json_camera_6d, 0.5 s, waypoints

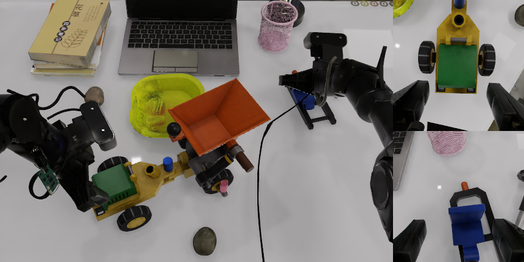R 238 -106 867, -12 -11 99, 99 2 12, 73. L -173 78 669, 29 43 85, 44 73 -52, 63. Camera 726, 0 -56 -83
{"right": {"position": [0.238, -0.106, 0.867], "rotation": [0.032, -0.994, -0.102, 0.992, 0.019, 0.124], "gripper": 0.073}, "left": {"position": [-0.173, 0.078, 0.669], "rotation": [0.852, -0.523, -0.020, 0.438, 0.734, -0.519], "gripper": 0.063}}

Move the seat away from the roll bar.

{"right": {"position": [0.247, -0.104, 0.864], "rotation": [0.064, -0.993, -0.098, 0.990, 0.051, 0.128], "gripper": 0.073}, "left": {"position": [-0.173, 0.078, 0.669], "rotation": [0.852, -0.522, -0.021, 0.438, 0.735, -0.518], "gripper": 0.063}}
